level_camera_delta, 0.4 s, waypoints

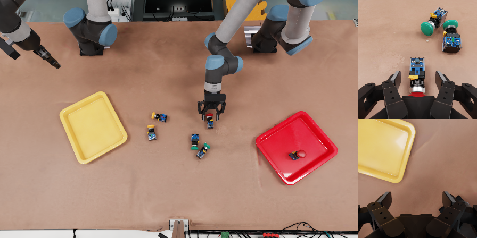R -539 646 487, 2 100 4, -76 -1 65, 85. L 150 893 317, 1 77 -64, -100 0 -2, 58. Camera 942, -1 94 33, 100 1 0

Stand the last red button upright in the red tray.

L502521477500500499496
